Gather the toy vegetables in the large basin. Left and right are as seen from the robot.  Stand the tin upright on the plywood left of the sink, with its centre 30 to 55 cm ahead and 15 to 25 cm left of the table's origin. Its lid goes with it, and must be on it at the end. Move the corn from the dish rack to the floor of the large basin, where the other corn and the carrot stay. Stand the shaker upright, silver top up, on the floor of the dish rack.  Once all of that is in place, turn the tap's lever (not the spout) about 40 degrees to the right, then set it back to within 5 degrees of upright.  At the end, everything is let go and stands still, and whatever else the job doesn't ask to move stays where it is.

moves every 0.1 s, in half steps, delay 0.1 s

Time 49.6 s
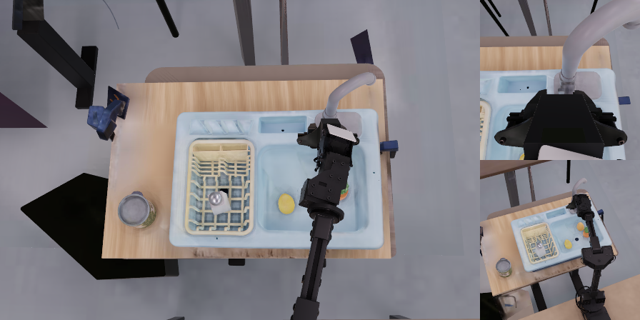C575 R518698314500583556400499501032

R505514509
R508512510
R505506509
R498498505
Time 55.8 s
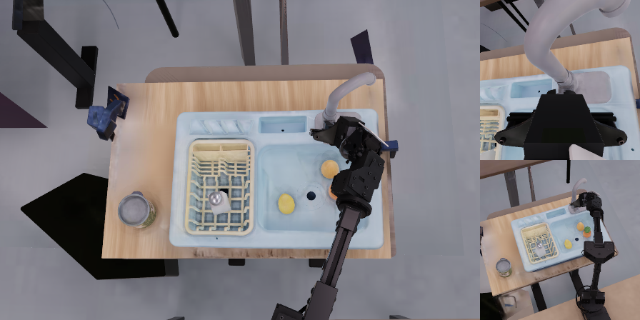C575 R520700315478579557404473500009

R489494504503498467492
R489492504504498471492
R488494502503498473492
R492494503503500480492
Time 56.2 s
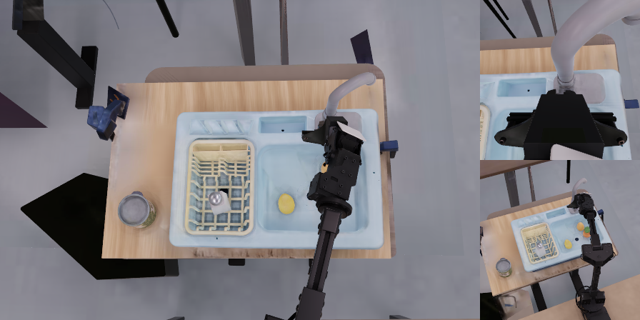C575 R519700315495583556400494500009

R492492503503498486492
R495492504504498492492
R501496502
R503496501
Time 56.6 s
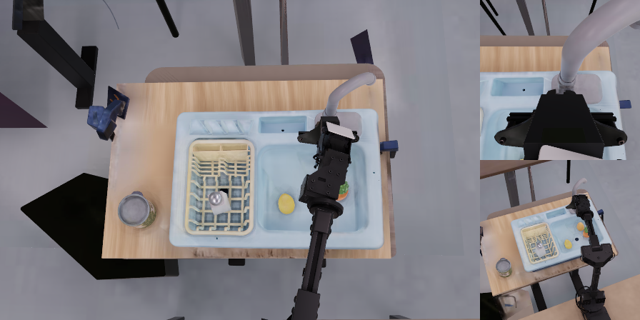C575 R518700315501583556400502500009

R501494504
R501492504
R501494504
R503494503
R501492504
R501492504
R499494503
R503494501
R503494501
R503492503
R503492503
R501494504
R501496504
R501494502502500499518
R501494502502500499518
R500498500500500500514
hold
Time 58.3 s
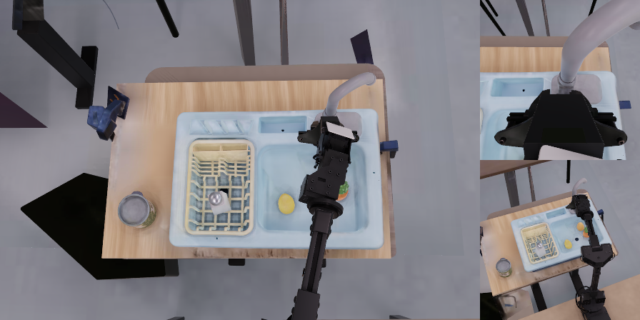C575 R518700316502582557400502500024

hold
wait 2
R503478484
R508462469499502498500
R504456447
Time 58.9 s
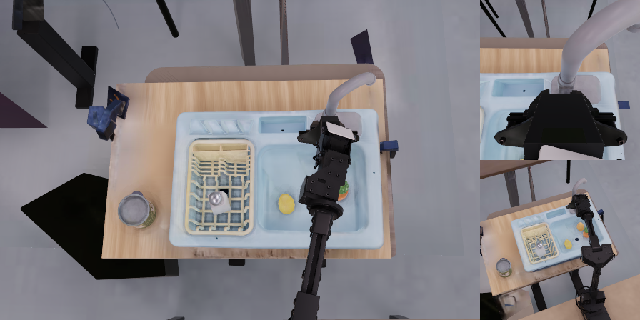C575 R518698315502582557400502500025

R502464435
R505480449
R501488457
R499496456
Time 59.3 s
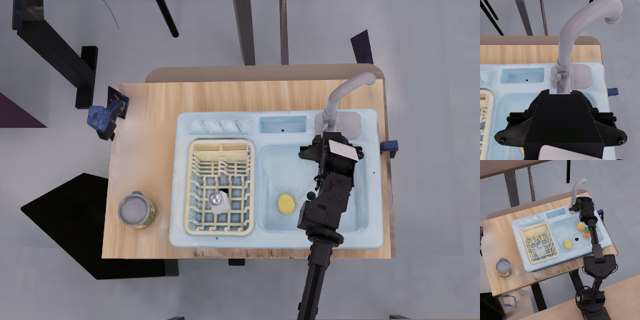C575 R518691306504581559400503502025

R496496455
R496494472
R497496475
R497500475
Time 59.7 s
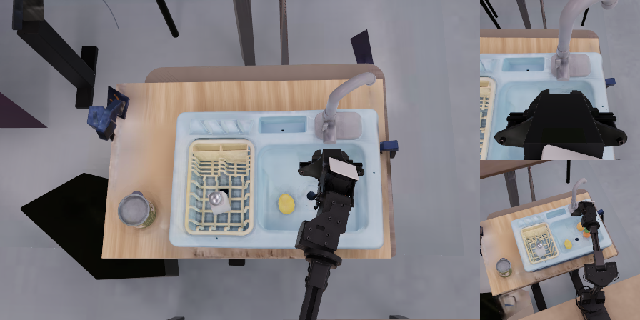C575 R518690299504581559400504502025

R497502475
R498500482
R498500482
R497500480
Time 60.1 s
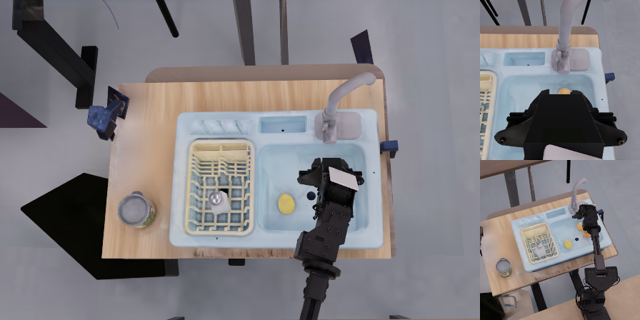C575 R518690296504581559400504502025

R499502485
R495504493499498503500
R491506499497496503500
R493504498
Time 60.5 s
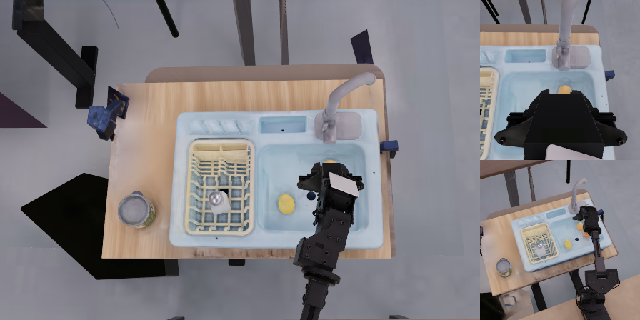C575 R517690294504581559400504501025

R495506498
R497504499
R497504499
R496504500
R495504498
R497504499
R497502499
R497504499
R497504499
R497504499
R497504499
R496504500
R495502498
R497504499
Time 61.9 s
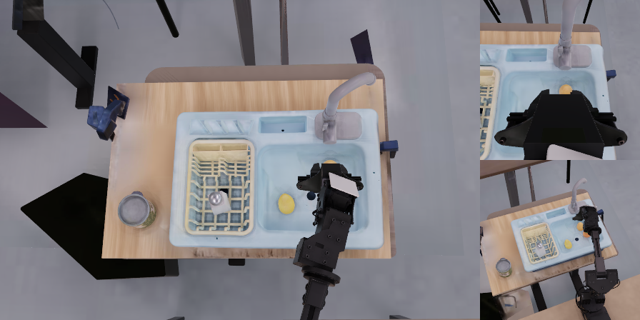C575 R517690294503581558400503501025

R497504499
hold
hold
R499504498
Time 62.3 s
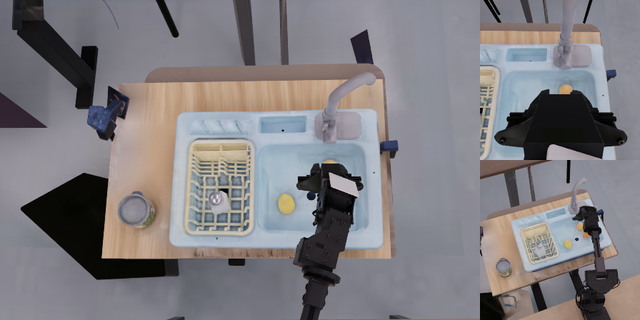C575 R517690294503581558400503501025

hold
R500504500
R497504499
hold
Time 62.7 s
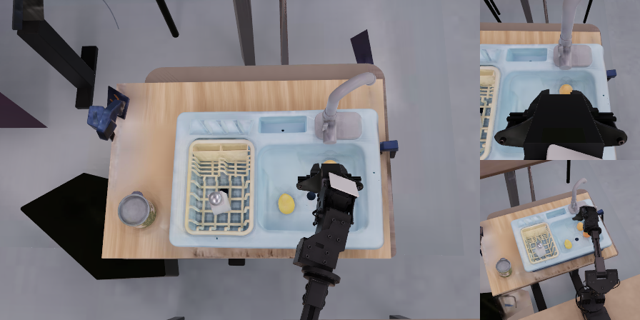C575 R517690294503581558400503501025

done
